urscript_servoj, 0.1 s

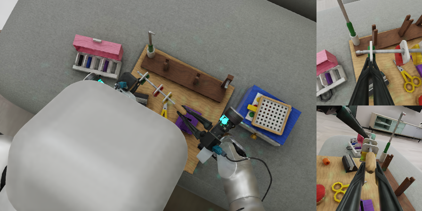R joints -38 -33 63 24 9 24 -46, 255 -43 117, 22 98 -1, 94 -21 28, 13. L joints -3 15 -28 -26 -3 20 47, 264 84 122, 82 -17 -55, -22 -98 -3, 2. Camera 114 -53 1007, 14 8 -99, 49 -87 0
servoj([-0.6562, -0.5836, 1.0963, 0.4228, 0.1498, 0.4198, -0.7954]) # right
rq_move(175) # right
servoj([-0.0472, 0.2597, -0.4813, -0.4620, -0.0509, 0.3429, 0.8170]) # left
rq_move(242) # left

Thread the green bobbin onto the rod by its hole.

rq_move(255) # right
servoj([-0.0558, 0.2077, -0.5393, -0.4493, 0.0146, 0.3762, 0.8354]) # left
rq_move(255) # left
